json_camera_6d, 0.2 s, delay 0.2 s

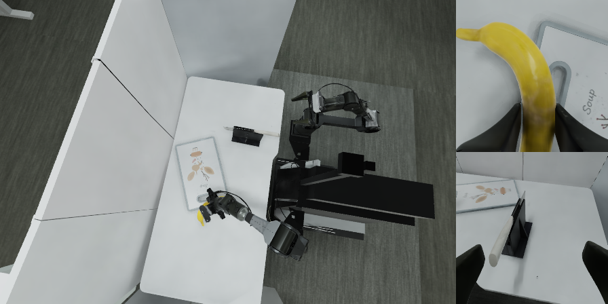R 303 -186 950, -88 9 46, -1 -99 17, 100. L -84 255 1040, -37 21 91, -46 -89 2, 33. Camera 1142, 0 -23 -97
{"right": {"position": [0.303, -0.186, 0.950], "rotation": [-0.469, -0.143, -0.872, -0.012, -0.986, 0.169], "gripper": 0.100}, "left": {"position": [-0.084, 0.255, 1.040], "rotation": [-0.810, 0.406, -0.423, -0.457, -0.889, 0.023], "gripper": 0.033}}

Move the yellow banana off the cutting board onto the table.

{"right": {"position": [0.303, -0.186, 0.950], "rotation": [-0.469, -0.143, -0.872, -0.012, -0.986, 0.168], "gripper": 0.100}, "left": {"position": [-0.038, 0.354, 1.039], "rotation": [-0.799, 0.405, -0.445, -0.456, -0.890, 0.008], "gripper": 0.000}}
